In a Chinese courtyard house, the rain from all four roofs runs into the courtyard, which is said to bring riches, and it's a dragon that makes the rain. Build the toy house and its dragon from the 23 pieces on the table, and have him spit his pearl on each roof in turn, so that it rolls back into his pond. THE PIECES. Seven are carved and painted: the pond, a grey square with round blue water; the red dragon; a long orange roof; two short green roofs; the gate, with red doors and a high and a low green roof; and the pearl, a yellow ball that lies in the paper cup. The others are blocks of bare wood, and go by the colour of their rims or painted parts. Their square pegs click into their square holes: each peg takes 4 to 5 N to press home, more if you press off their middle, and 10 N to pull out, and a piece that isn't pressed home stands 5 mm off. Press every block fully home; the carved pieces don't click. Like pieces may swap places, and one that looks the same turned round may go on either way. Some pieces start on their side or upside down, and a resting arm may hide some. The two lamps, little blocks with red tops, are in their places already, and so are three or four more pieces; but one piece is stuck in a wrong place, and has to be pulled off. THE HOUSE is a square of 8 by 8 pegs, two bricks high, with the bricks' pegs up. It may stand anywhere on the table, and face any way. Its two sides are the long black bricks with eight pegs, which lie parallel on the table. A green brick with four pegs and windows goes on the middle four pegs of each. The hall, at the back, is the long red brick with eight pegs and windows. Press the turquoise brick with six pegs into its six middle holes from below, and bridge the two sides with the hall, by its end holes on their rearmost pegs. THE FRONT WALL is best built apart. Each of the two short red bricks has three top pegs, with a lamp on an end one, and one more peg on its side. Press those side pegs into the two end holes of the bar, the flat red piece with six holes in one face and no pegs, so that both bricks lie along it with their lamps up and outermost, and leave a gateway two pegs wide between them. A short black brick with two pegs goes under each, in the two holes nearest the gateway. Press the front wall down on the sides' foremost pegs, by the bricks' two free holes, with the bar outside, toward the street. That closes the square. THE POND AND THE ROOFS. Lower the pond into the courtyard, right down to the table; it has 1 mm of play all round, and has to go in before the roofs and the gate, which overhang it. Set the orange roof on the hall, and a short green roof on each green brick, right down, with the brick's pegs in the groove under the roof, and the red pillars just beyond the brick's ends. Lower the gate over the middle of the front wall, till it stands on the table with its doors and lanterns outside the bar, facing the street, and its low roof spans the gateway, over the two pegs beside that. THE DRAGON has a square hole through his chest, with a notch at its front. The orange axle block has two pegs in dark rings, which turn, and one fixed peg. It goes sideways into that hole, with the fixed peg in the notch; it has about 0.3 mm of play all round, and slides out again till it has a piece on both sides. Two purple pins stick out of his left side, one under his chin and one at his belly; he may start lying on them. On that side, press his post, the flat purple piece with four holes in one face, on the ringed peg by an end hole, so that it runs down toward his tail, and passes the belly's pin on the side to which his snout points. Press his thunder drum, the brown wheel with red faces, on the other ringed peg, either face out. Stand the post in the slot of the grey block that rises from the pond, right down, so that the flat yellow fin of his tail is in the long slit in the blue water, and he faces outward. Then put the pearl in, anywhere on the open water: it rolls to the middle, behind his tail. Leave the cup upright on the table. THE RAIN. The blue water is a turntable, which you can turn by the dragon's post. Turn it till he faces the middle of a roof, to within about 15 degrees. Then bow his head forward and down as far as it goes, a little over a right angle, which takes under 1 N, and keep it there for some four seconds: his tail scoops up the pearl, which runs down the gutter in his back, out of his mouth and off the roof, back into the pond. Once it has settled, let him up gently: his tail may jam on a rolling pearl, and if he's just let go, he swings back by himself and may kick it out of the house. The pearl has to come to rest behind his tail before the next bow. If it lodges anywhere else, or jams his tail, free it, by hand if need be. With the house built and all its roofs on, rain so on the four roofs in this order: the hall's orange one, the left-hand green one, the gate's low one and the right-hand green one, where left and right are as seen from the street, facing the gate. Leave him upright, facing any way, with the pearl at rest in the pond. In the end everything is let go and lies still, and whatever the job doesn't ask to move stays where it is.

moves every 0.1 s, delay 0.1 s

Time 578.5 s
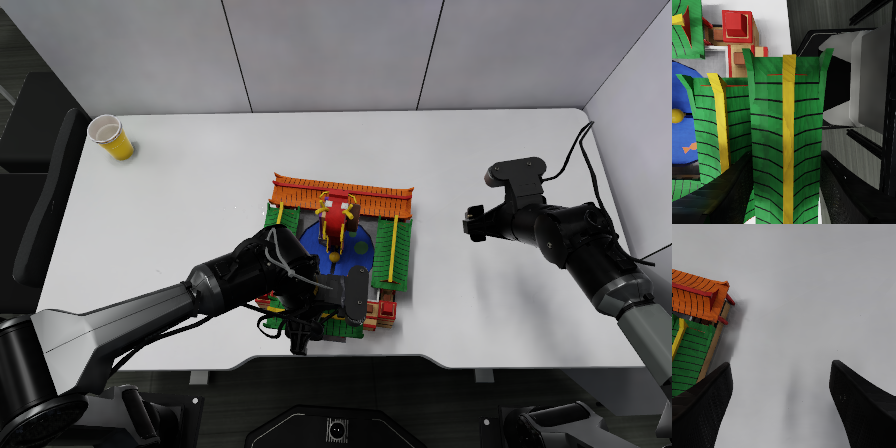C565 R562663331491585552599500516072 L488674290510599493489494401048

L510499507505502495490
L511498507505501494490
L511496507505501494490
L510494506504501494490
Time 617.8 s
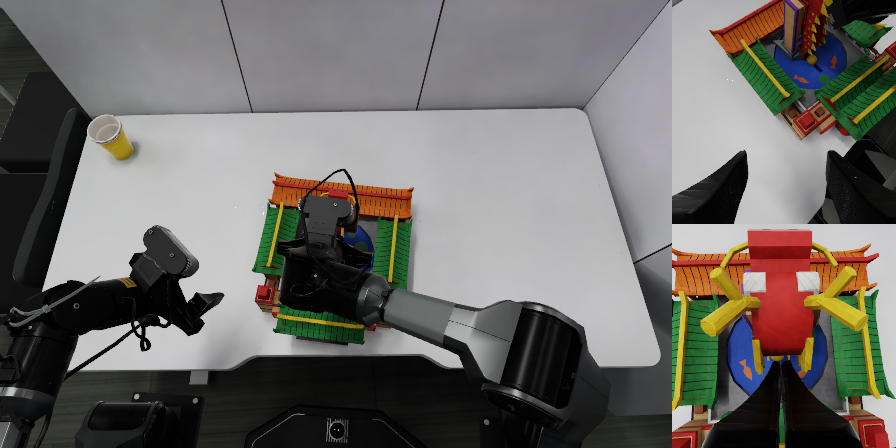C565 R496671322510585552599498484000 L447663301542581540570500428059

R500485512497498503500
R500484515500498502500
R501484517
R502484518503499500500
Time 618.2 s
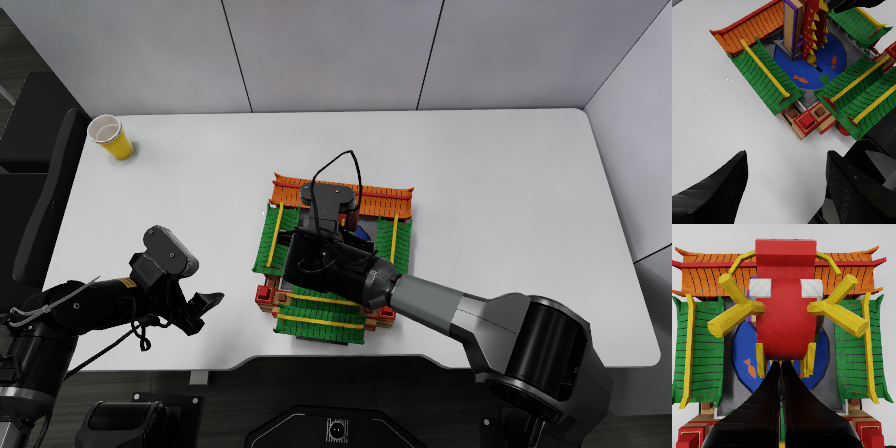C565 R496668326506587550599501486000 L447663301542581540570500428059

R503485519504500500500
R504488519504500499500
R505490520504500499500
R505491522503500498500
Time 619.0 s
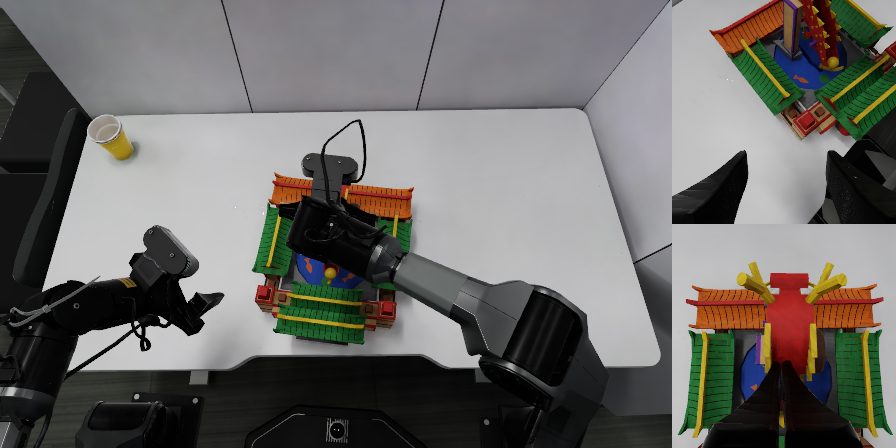C565 R497663335505585553599502488000 L447663301542581540570500428059

R491495516503485498500
R487496515504481500500
R483496511503471501500
R482496507503464501500
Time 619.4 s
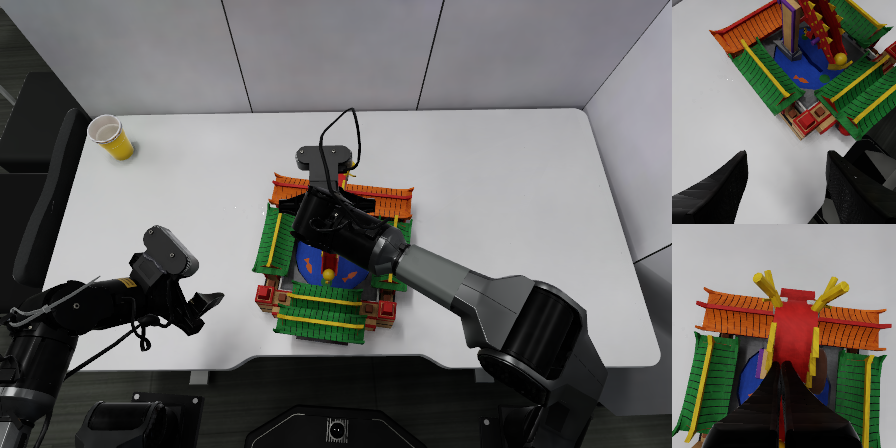C565 R494663339493584555599500512000 L447663301542581540570500428059

R481496501503460501500
R480496497503460501500
R482495495502463501500
R484495494502465501500
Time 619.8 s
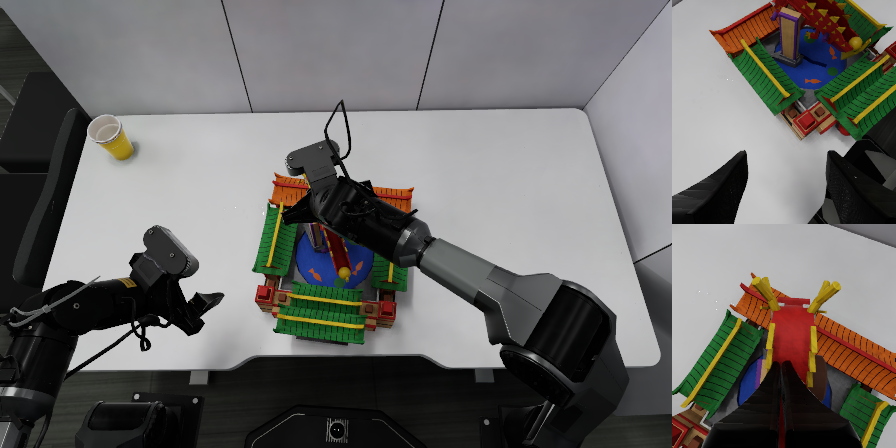C565 R489663339474584548588500548000 L447663301542581540570500428059

R486496492502467501500
R487496491503468501500
R489495490503469501500
R491496489502469501500
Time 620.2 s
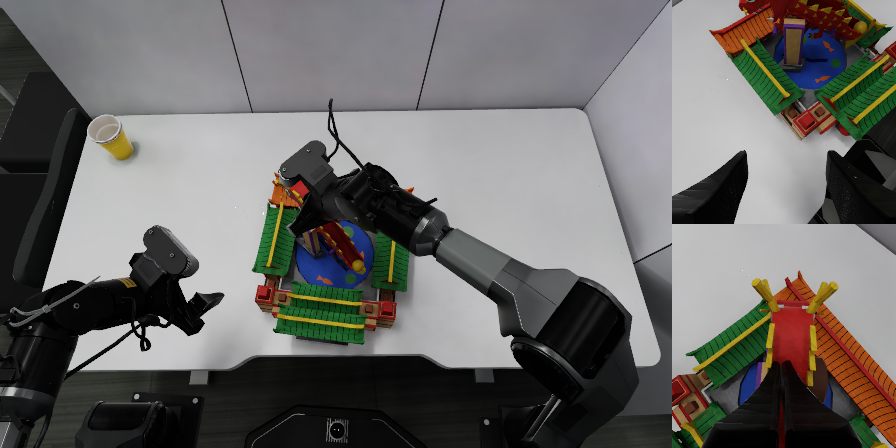C565 R486663336459584536566500575000 L447663301542581540570500428059

R492496488502468501500
R494496486502466501500
R495496486501468501500
R495496486501469500500
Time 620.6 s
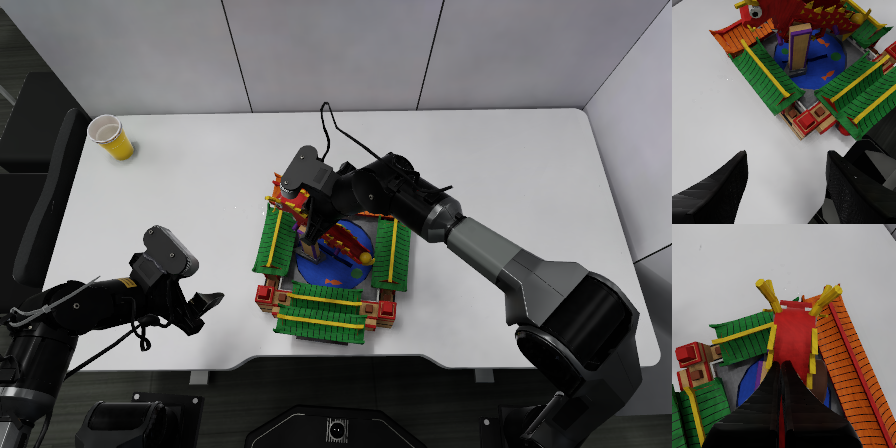C565 R485663332448583520536500593000 L447663301542581540570500428059

R495497489501476500500
R496497491501482501500
R497497494500490501500
R497497496500495501500
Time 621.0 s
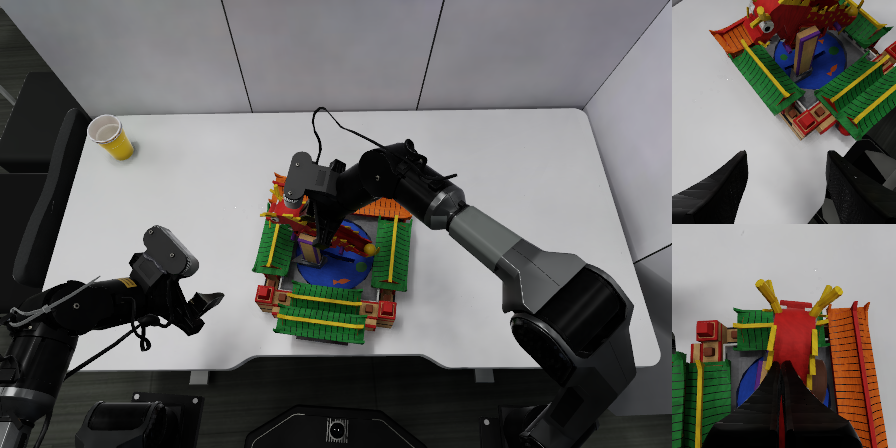C565 R484663330445583509516500599000 L447663301542581540570500428059

R497497498
R498497499
R497497498
R497497498
R498497498
R497497498
R497497498
R497497499
R497497498
R497497498
R498497498
R497497498
R498497499
R498497499
R497497498
R497497499
R498497499
R498497499
R498497499
R497497498
R497497498
R498497499
R498497499
R491498499
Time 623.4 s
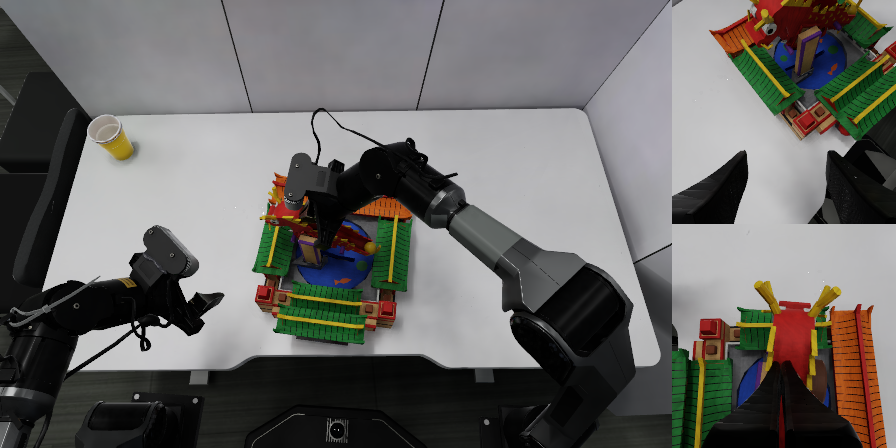C565 R484663330445583508514500599000 L447663301542581540570500428059

R485499500499499502500
R478502500499499503500
R475506500500499504500
R475511500500500504500
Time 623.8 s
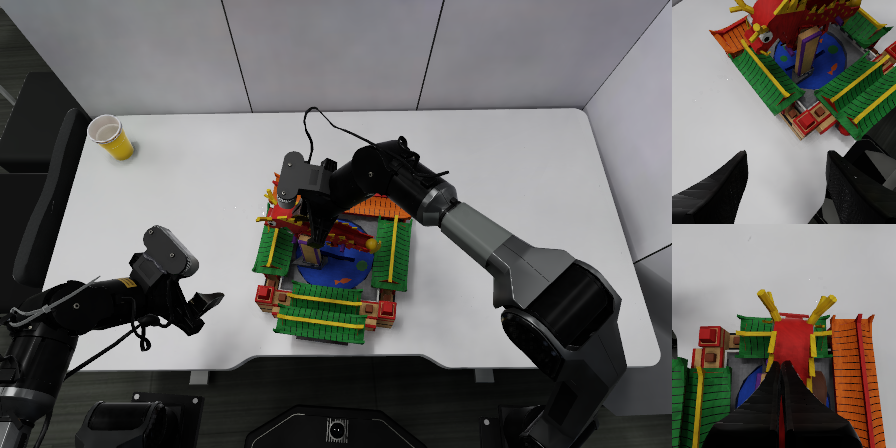C565 R480663330443582507513500599000 L447663301542581540570500428059

R476515502500500504500
R481516503500500504500
R485515503501500503500
R490509502
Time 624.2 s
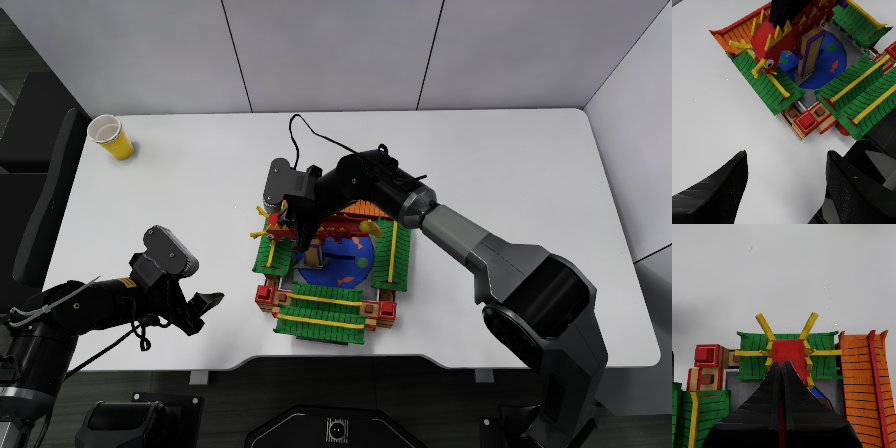C565 R473668331440579508514501599000 L447663301542581540570500428059

R494506500
R497505499
R498505499
R498505499
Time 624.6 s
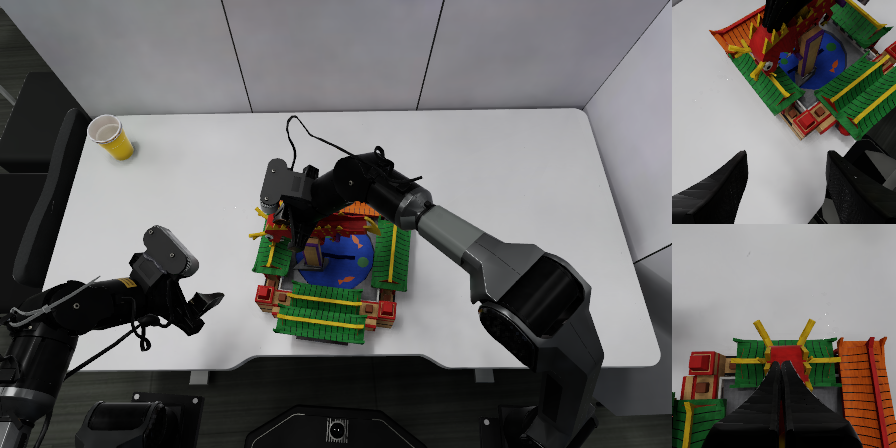C565 R473668331439579508514500599000 L447663301542581540570500428059

R498505499
R498505499
R498505499
R498505498
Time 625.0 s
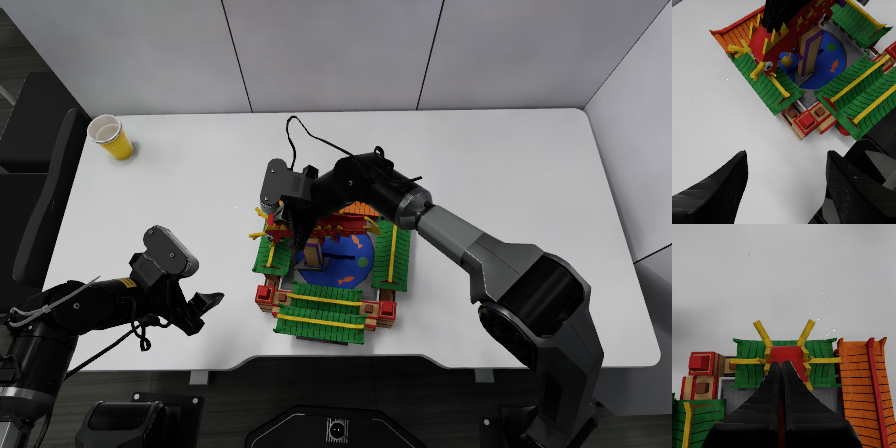C565 R472668331439579508514500599000 L447663301542581540570500428059

R499505498
R500504499
R500504498
R500504498
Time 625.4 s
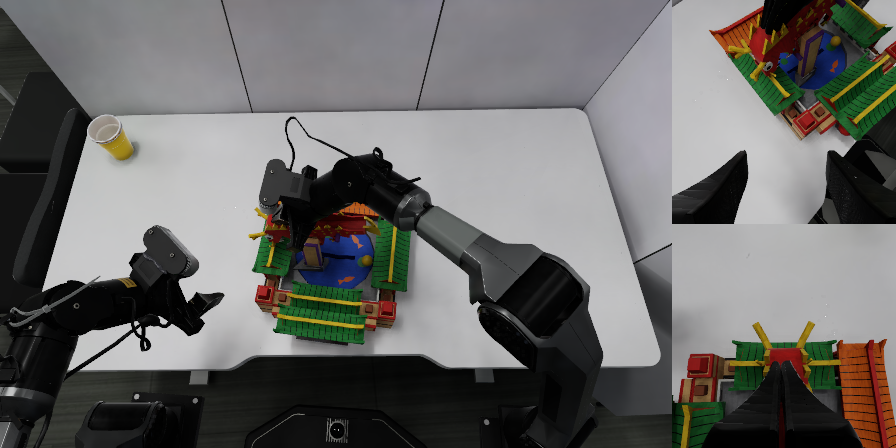C565 R472668331439579509514500599000 L447663301542581540570500428059

R500504498
R500504498
R500504498
R500504498
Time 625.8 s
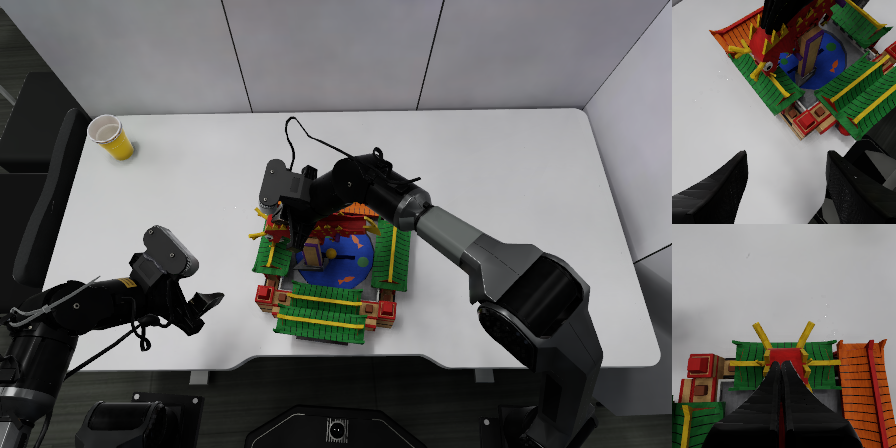C565 R472668331439579509514500599000 L447663301542581540570500428059

R501504498
R501504499
R501504499
R501504498
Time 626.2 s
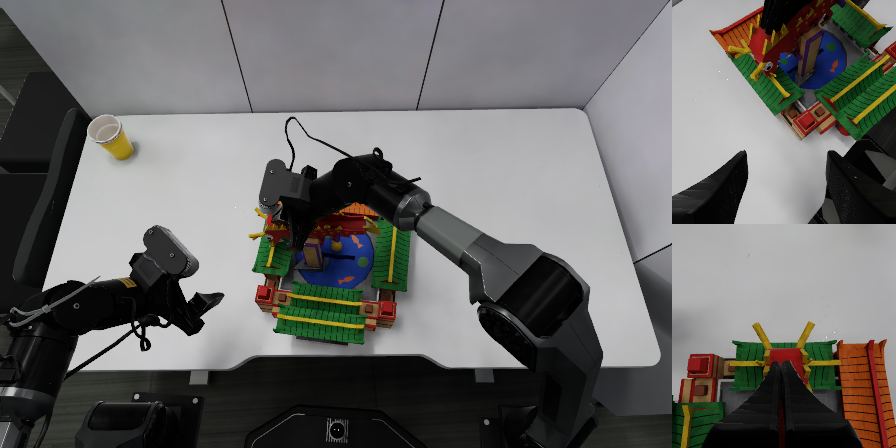C565 R472668331439579509514500599000 L447663301542581540570500428059

R501503499
R501504499
R501504499
R501503498
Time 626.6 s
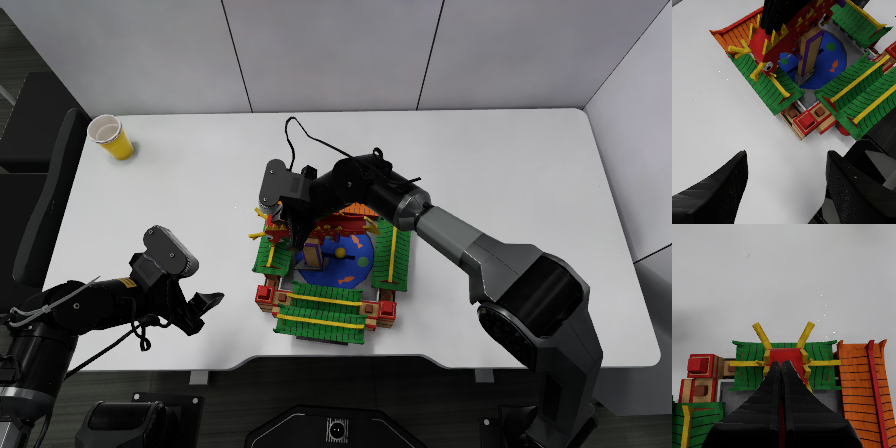C565 R472668331439579509514500599000 L447663301542581540570500428059

R501503499
R501504499
R501504499
R501504499
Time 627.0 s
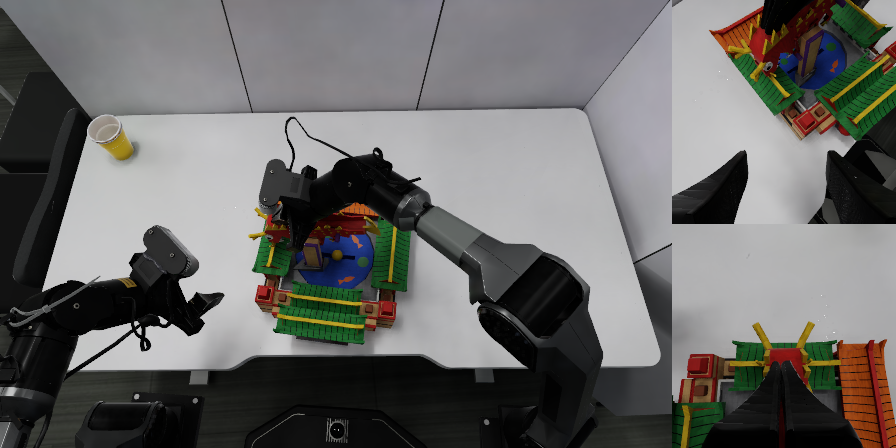C565 R472668331439579509514500599000 L447663301542581540570500428059

R501503499
R501503499
R501503498
R501503499
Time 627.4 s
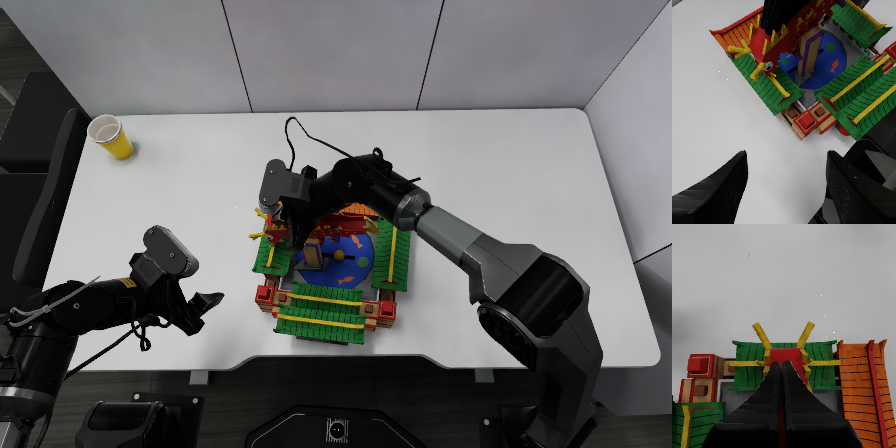C565 R472669332439579509514500599000 L447663301542581540570500428059

R501504499
R501503499
R501503499
R501504498
R501503499
R501503499
R501503499
R501503499
R501503499
R501503499
R501503499
R501503499
R501503499
R500503499
R501503499
R501503499
R500503499
R500503499
R500503499
R501503499
R501503499
R500503499
R500502499
R501503499
R501503499
R500503499
R501500503
R501498507
R506491506499499499500
R513484505499499498500
R521479502500499496500
R527475503501501496500
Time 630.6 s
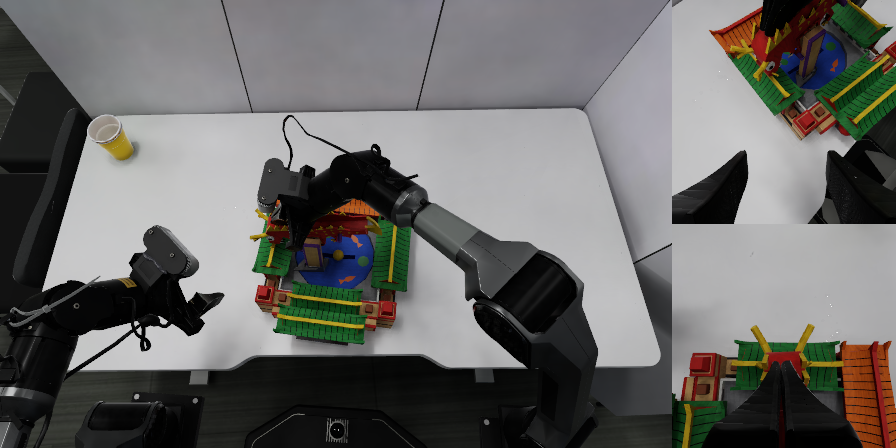C565 R473668331440580505511502599000 L447663301542581540570500428059

R533476503502501497500
R538480504502502497500
R537484504502502498500
R536486502503501498500
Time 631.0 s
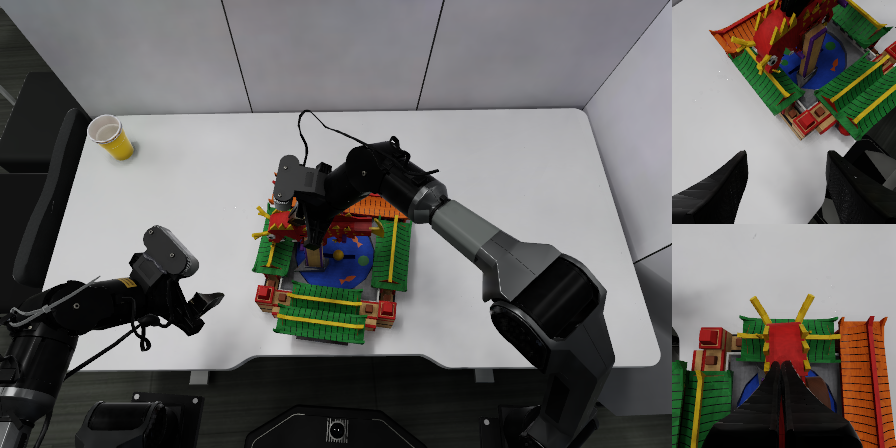C565 R482667330445583504512503599000 L447663301542581540570500428059

R530487503503501499500
R525486503504501500500
R520484504505501501500
R518484504505501501500
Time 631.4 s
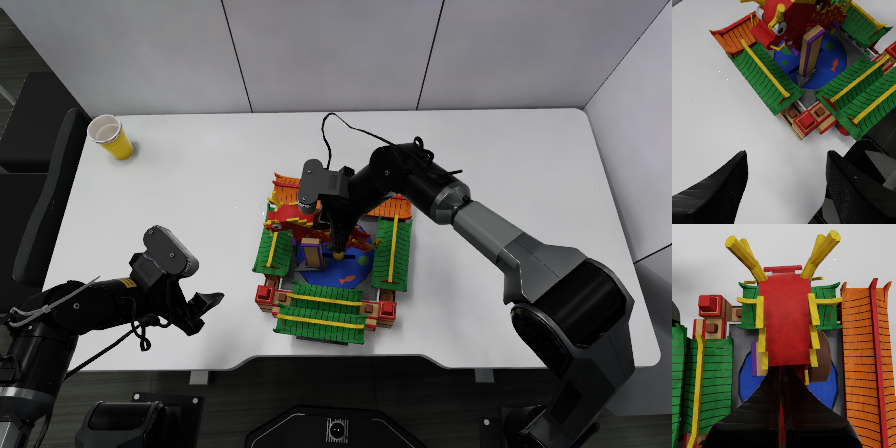C565 R492669329449586502512505599000 L447663301542581540570500428059

R517484505505501501500
R517485505505501501500
R517486505505501501500
R517487506505501501500
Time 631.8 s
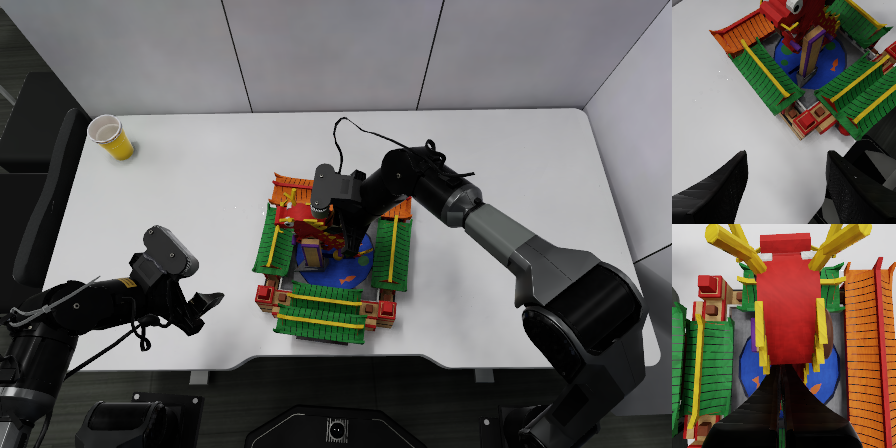C565 R497671327451587501511506599000 L447663301542581540570500428059

R516487507505501501500
R516488507506501502500
R514487507506501502500
R511486508506502502500
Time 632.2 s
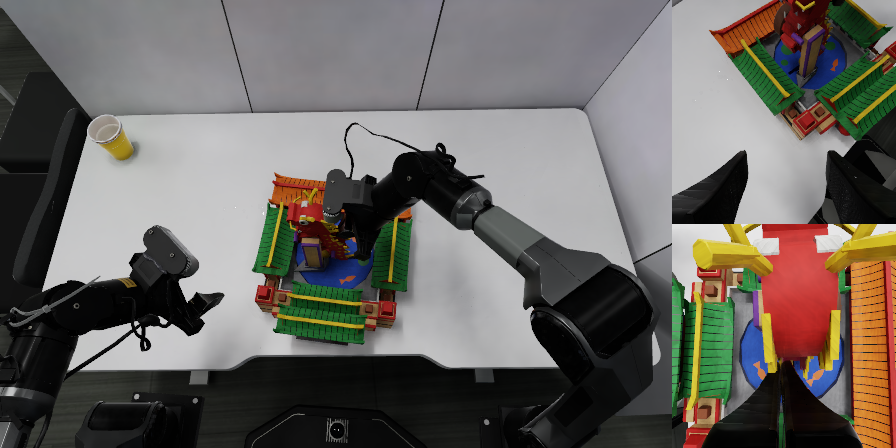C565 R501674326454589499510507599000 L447663301542581540570500428059

R506483510506502503500
R503481511507502504500
R502480511507502504500
R501480511507503504500
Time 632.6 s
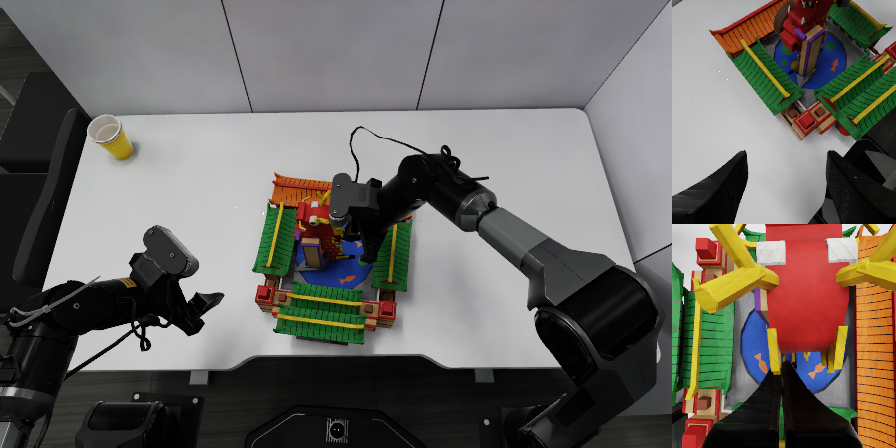C565 R503674326454589499510507599000 L447663301542581540570500428059

R500479511507503504500
R500479511507503504500
R500479511506503504500
R500479511506503504500
R500479511506503504500
R500479511506503504500
R500479511506503504500
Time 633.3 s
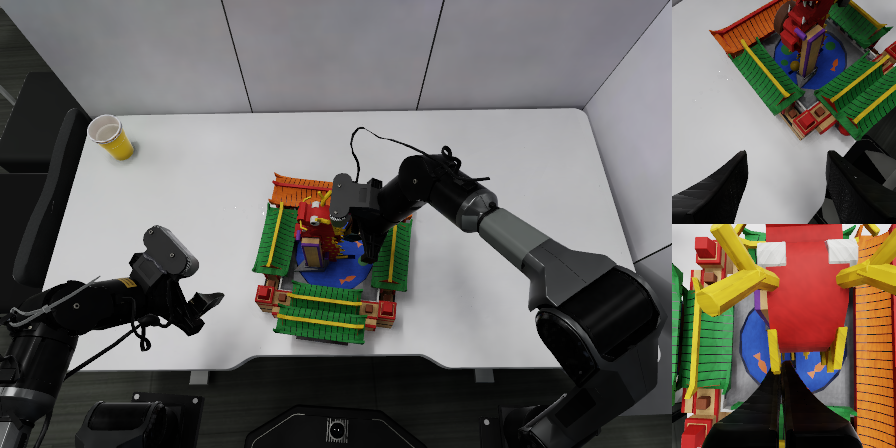C565 R503674326454589500510506599000 L447663301542581540570500428059

R499482510506502503500
R499487508504501503500
R499493505503501502500
R500496503
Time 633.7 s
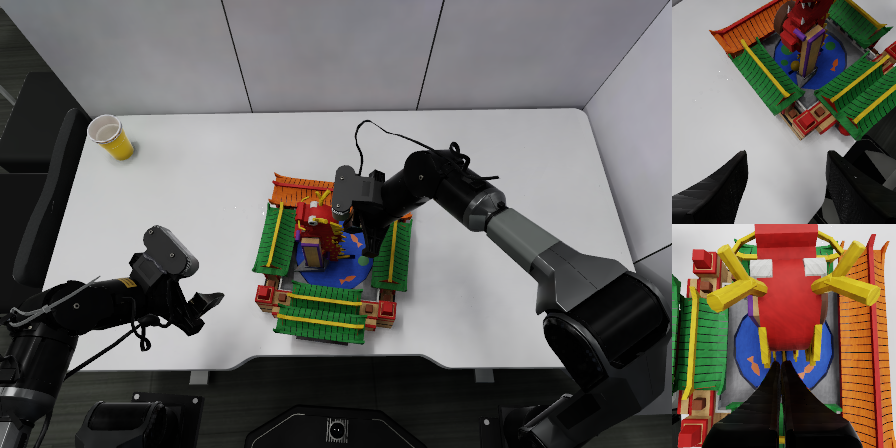C565 R503670328452587504511502599000 L447663301542581540570500428059

R499497502
R499498501
hold
hold
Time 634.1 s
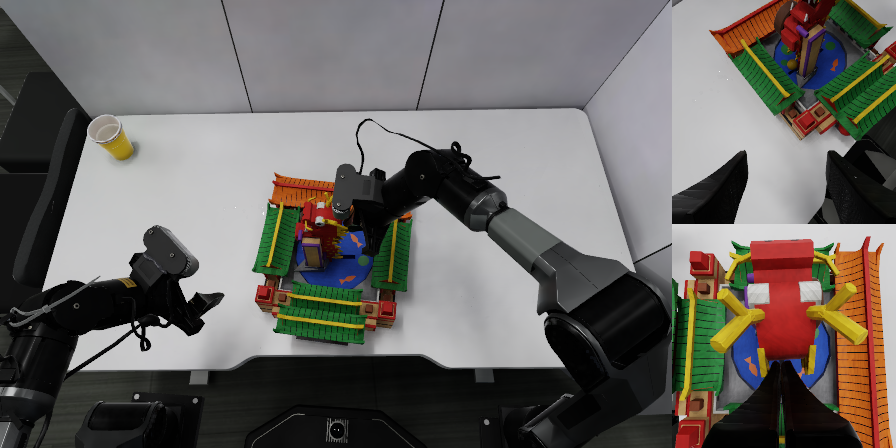C565 R503670329451587505512501599000 L447663301542581540570500428059

hold
hold
hold
hold
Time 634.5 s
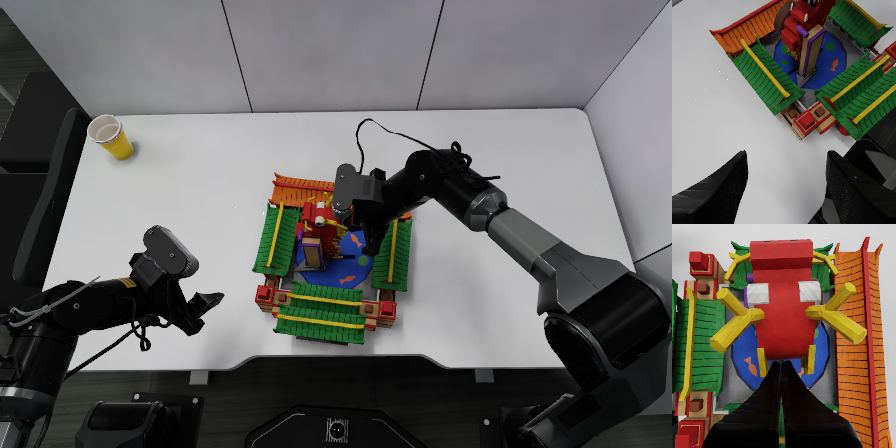C565 R503670329451587505512501599000 L447663301542581540570500428059

hold
hold
hold
hold
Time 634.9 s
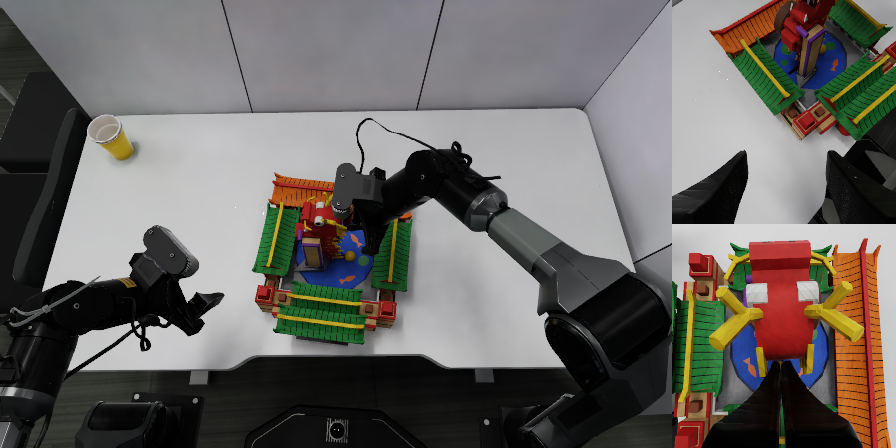C565 R503669329451587506512501599000 L447663301542581540570500428059

hold
hold
hold
hold
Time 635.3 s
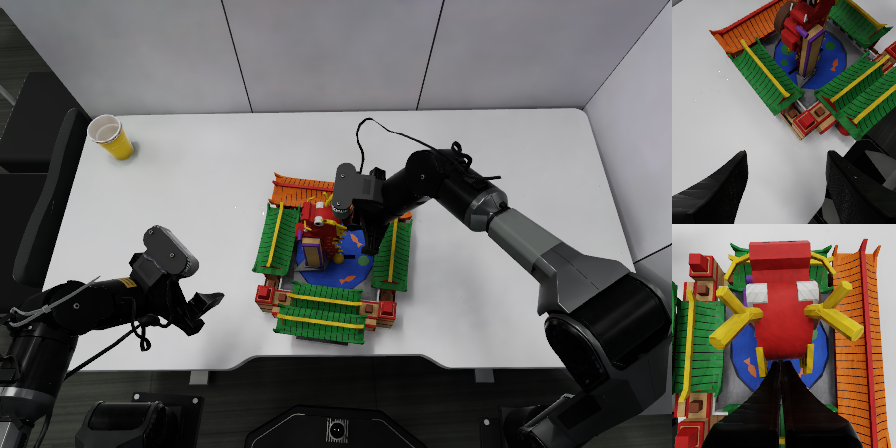C565 R502669329451587506512501599000 L447663301542581540570500428059

hold
hold
hold
hold
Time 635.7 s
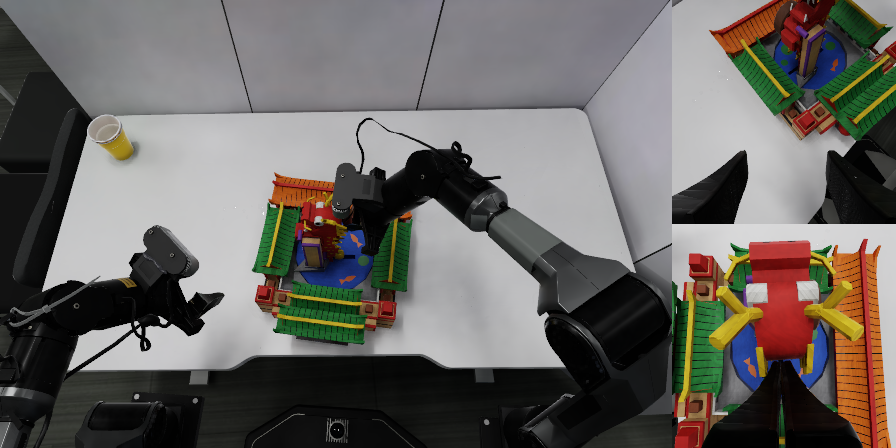C565 R502669329451587506512501599000 L447663301542581540570500428059

hold
hold
hold
hold
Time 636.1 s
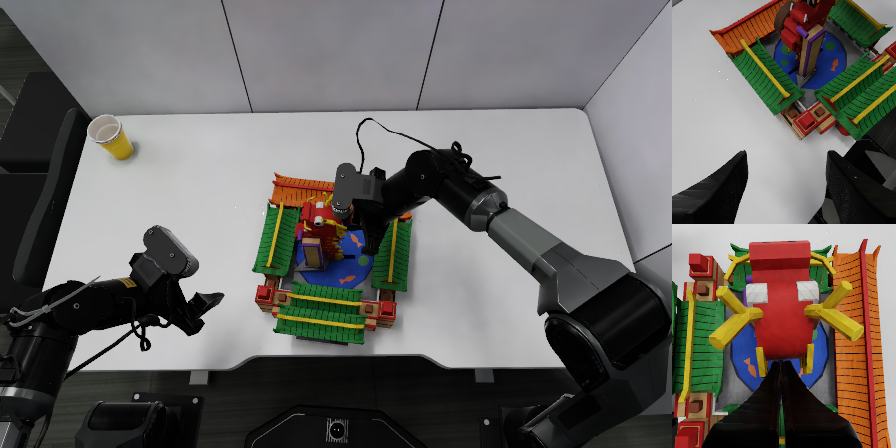C565 R502669329451587506512501599000 L447663301542581540570500428059

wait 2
R505494499500500501500 L504492503498503500460
R510488498500500503500 L508484505496506501460
R517483498500501504500 L530486516487515505460
R522482498499501504500 L550495524478524510474
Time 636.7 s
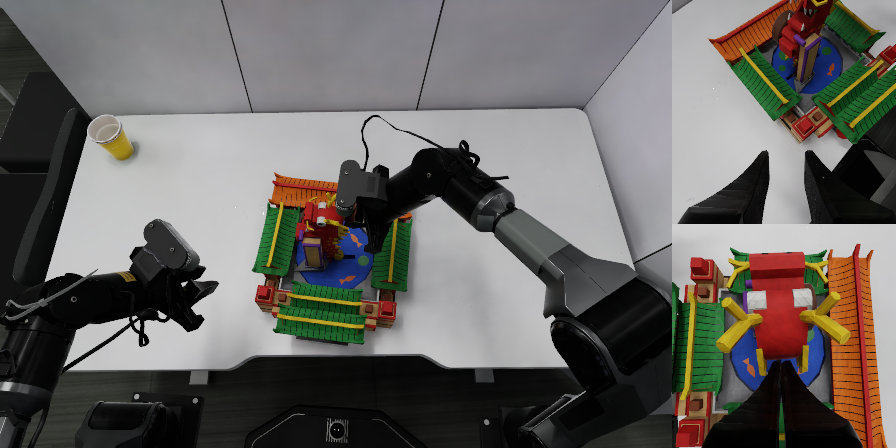C565 R505665330448585508514499599000 L451658303544583534564497423011

R538490497498505504500 L565501534483530512490
R552496496498508505500 L571502538492533512500
R564504493499513506500 L570490542508535507500
R568508492500516507500 L567477546519537501500
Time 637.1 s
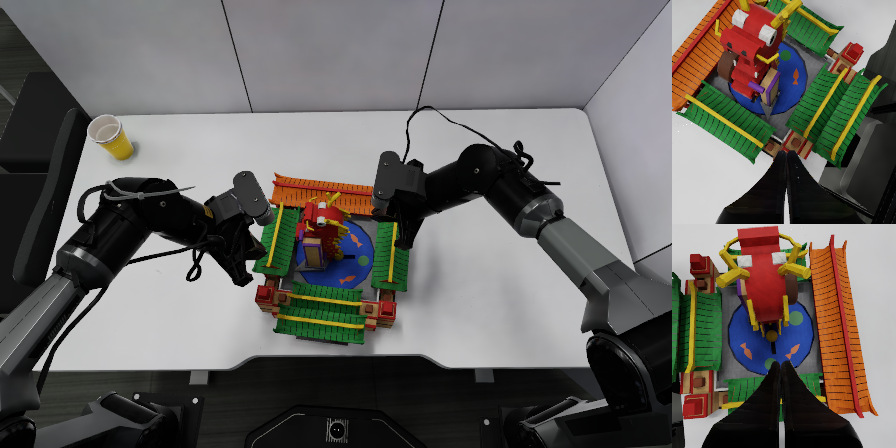C565 R523663328443581514526501597000 L477657318542591508529495404000

R560507490501517506500 L558474543524535497500
R550505491502516505500 L551477538524532496500
R533500494502512503500 L538490526517521497500
R521496495501507502500 L529499517511513498500
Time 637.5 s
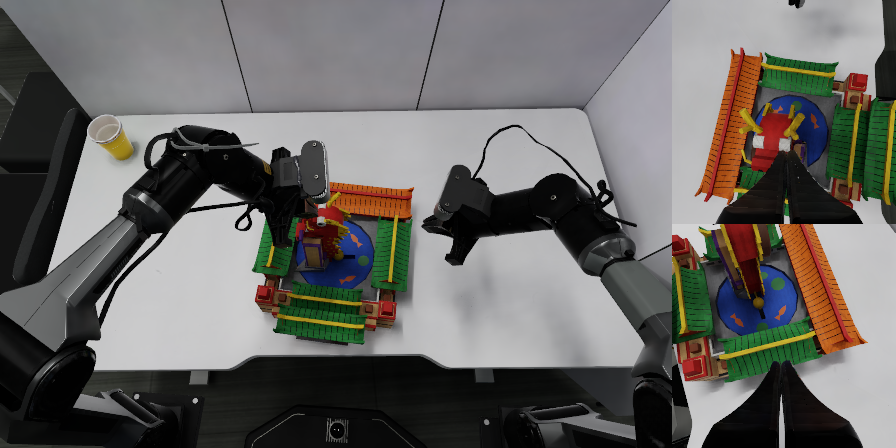C565 R538663325442577526542501591000 L492652329548587513497516401000

R510497498501504501500 L517502509506505498500
R504499498 L510501506503502499500
R501502498 L505499504
R501502499 L504499503
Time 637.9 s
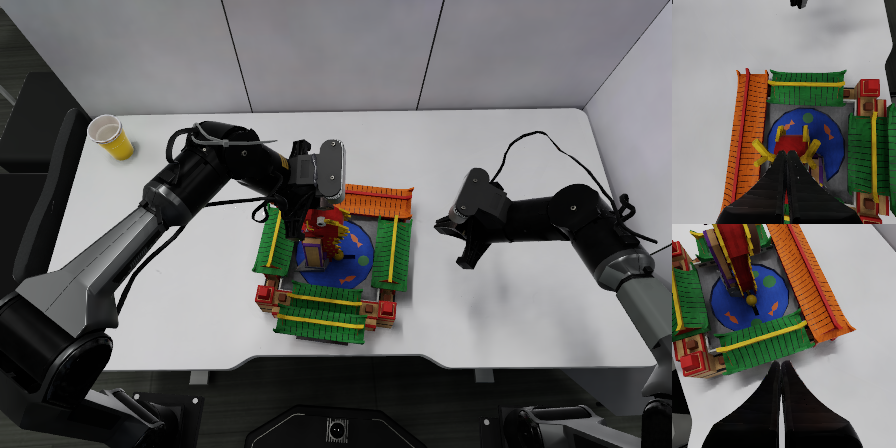C565 R540662325442577528544500590000 L495653330549586513495518402000

R501502499 L504499503
R501502499 L504499503
R501502499 L504499503
R501502499 L504499503
R501502499 L504498503
R501502500 L503498503
L502499502
L502499501
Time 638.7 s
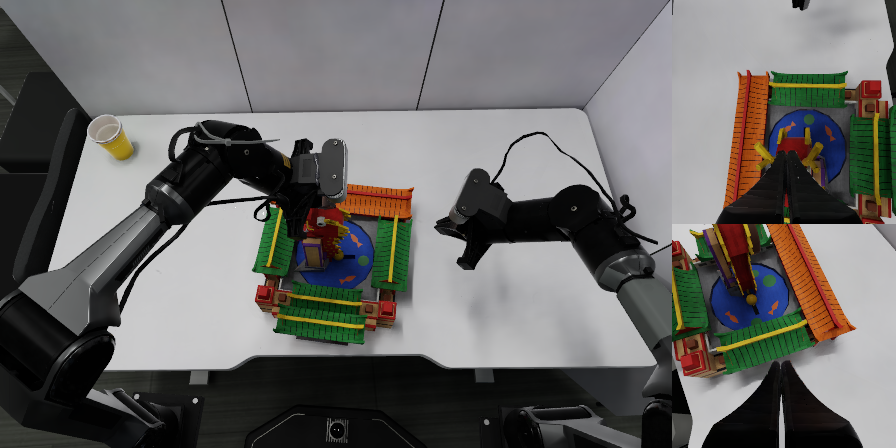C565 R540662325442577528544500590000 L496652331549586514494519402000

L501499501
L501500501
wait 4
L501499501
L501498500501500499500
L501497500
L501498500
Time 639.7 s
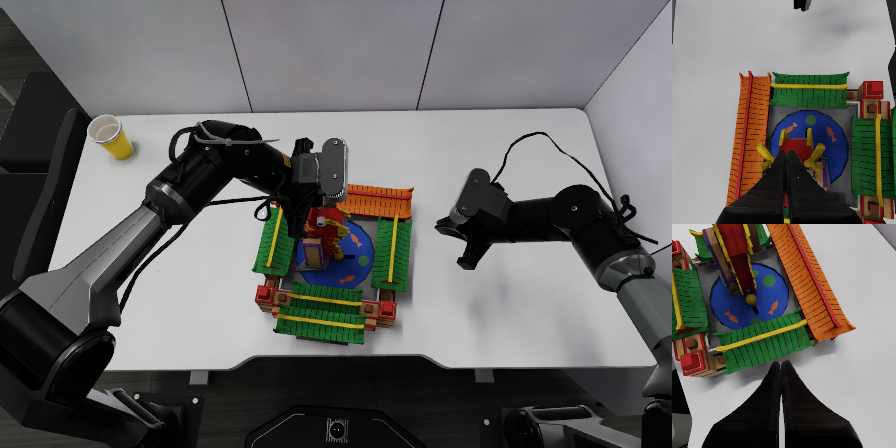C565 R540662325442577528544500590000 L496652331549586515495520402000

L500498499
L500498499
L500498499
L500498499
L500498499
L500498499
L500498499
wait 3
L504503499499500501500
L509508499498500502500
L514514499496500503500
L515519500495500505500
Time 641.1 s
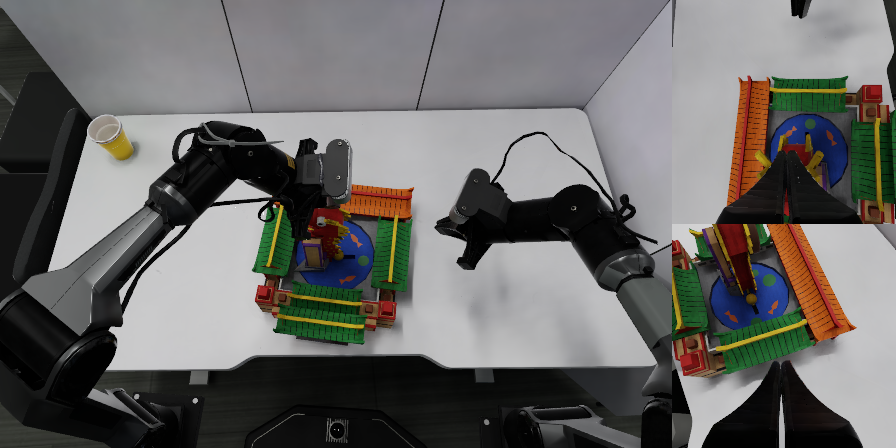C565 R540662325442577528544500590000 L499653330550586513493519402000

L514522501495499506500
L513522500494499506500
L510523500495499506500
L506523500496499505500
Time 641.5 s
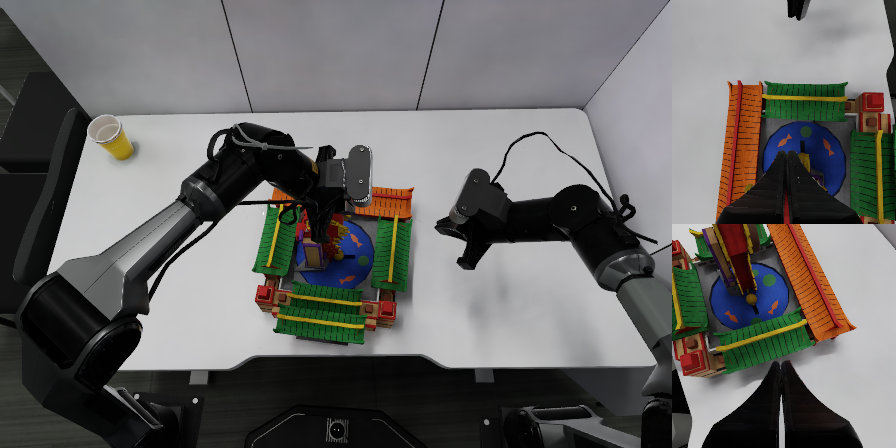C565 R540662325442577528544500590000 L505660330546588509493513401000

L504523500496500505500
L504522502497499504500
L502521503498499504500
L500518504499499503500
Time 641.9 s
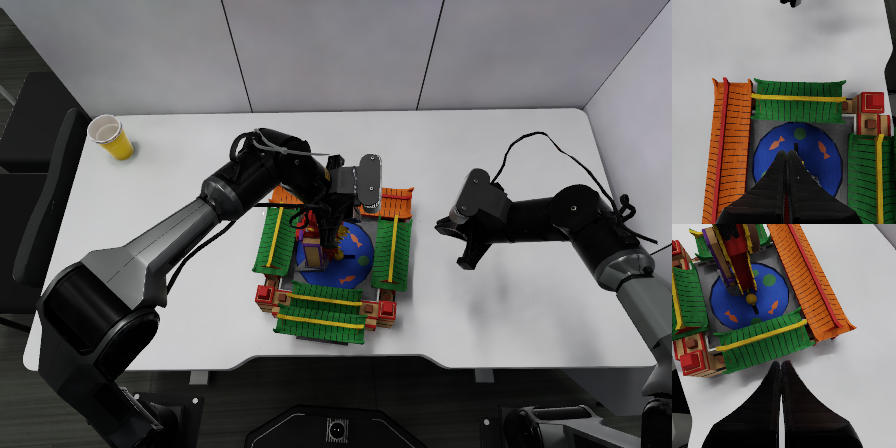C565 R540662325442577528544500590000 L506665330544590506492510401000

L492513503
L486511502
L481508501
L478507500498500502500
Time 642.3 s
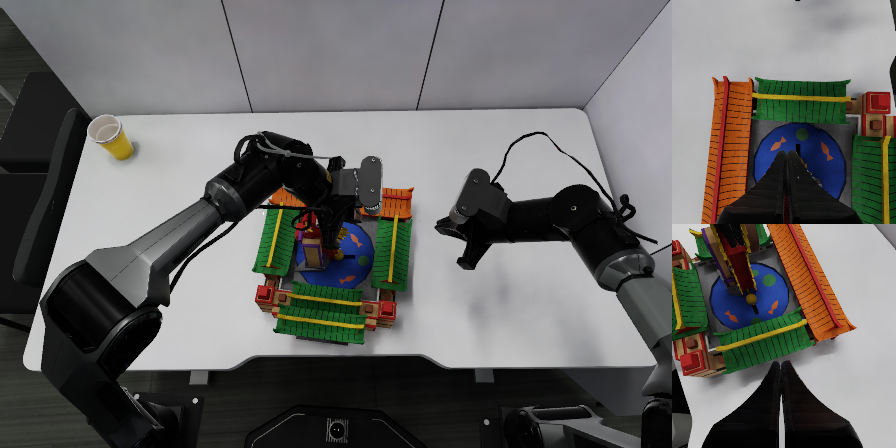C565 R540662325442577528544500590000 L504665330544589507493512401000

L477505500
L477503500497500501500
L477502499497500501500
L477501497497501501500
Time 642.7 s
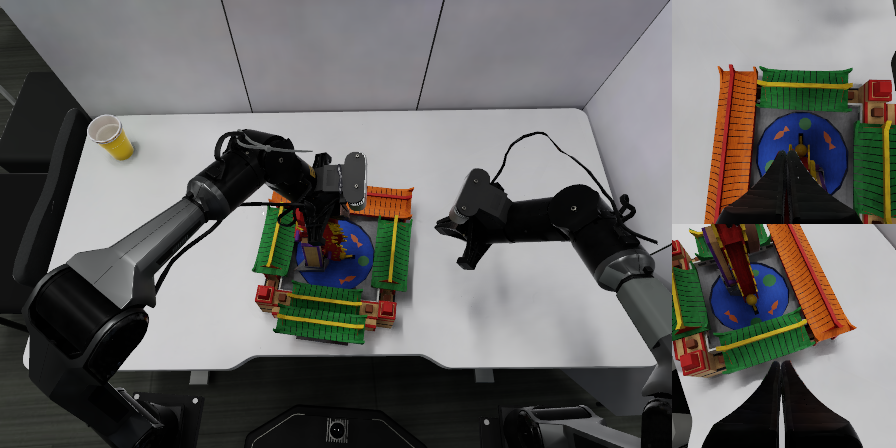C565 R540662325442577528544500590000 L499664332545589508494512401000

L478499496497501501500
L478498496
L478499496497501501500
L477500496497500500500
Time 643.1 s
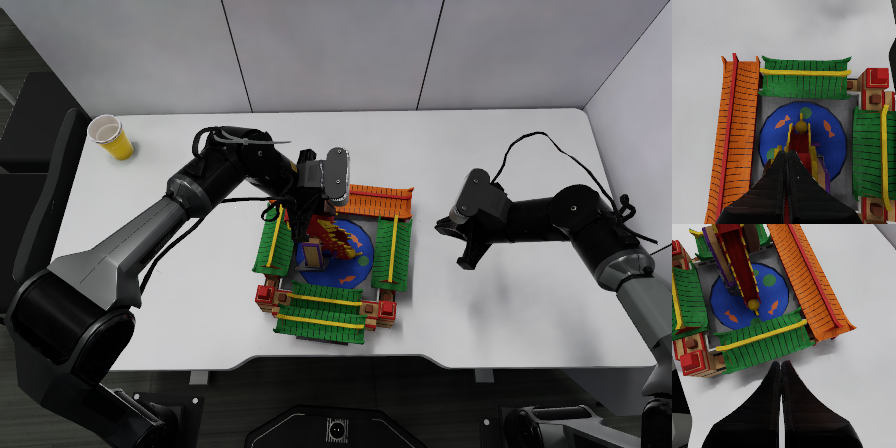C565 R540662325442577528544500590000 L494663332546589507493512401000

L479501493497496500500
L481502490497491500500
L485504487497482500500
L487504487498475500500
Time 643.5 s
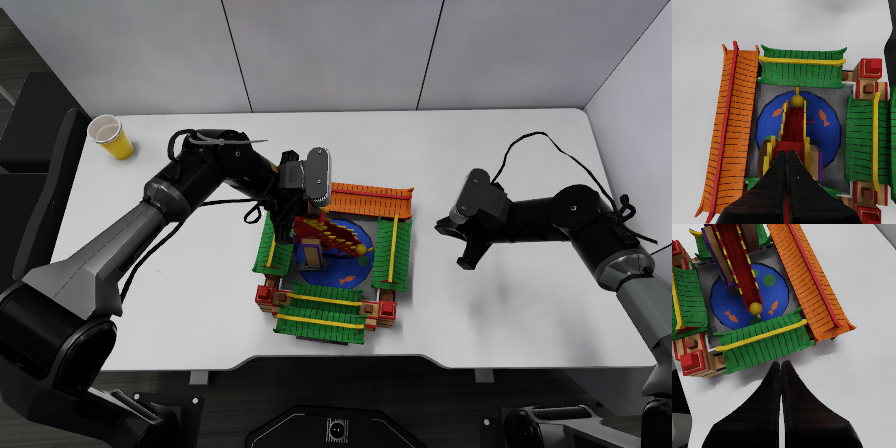C565 R540662325442577528544500590000 L488662330547588509501510401000

L491505488498469500500
L494506488498467501500
L496507488498468501500
L497507488498469501500
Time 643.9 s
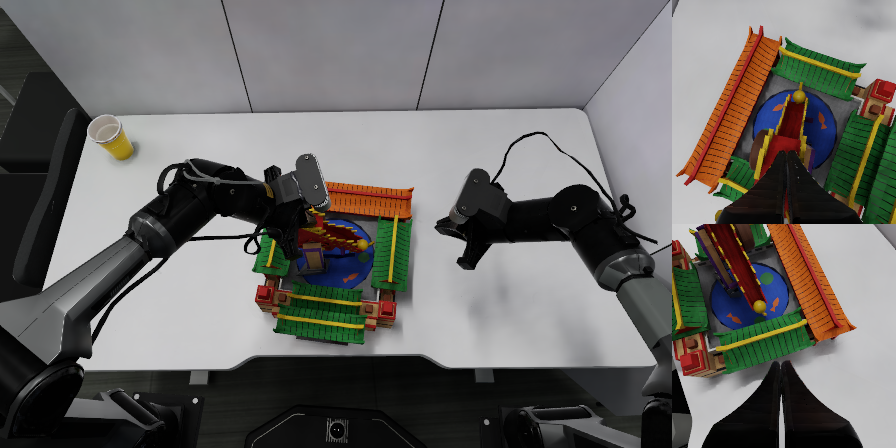C565 R540662325442577528544500590000 L487661326542587525535510407000

L498507489498471502500
L499507490497472502500
L499507491497473502500
L500507491498473502500
